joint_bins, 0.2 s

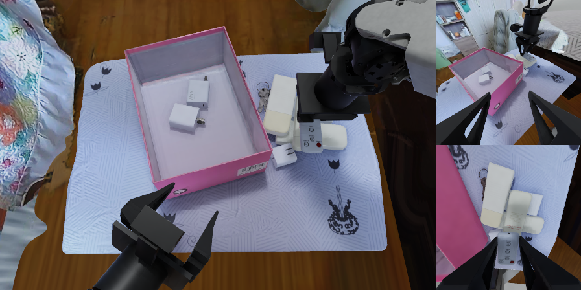R joints -46 -46 82 83 -124 -31 -49, 545 -221 93, 12 5 -99, -13 -99 -7, 39. L joints -14 30 -37 -105 8 8 0, 408 5 158, 71 -60 -37, -67 -73 -10, 68. Torso joints -163. Base. Camera 320 -25 551, 39 -5 -92, -16 -99 -1

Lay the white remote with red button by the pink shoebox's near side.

132 121 118 138 116 146 129 0 134 121 121 132 113 130 119 197 128 128 128 128
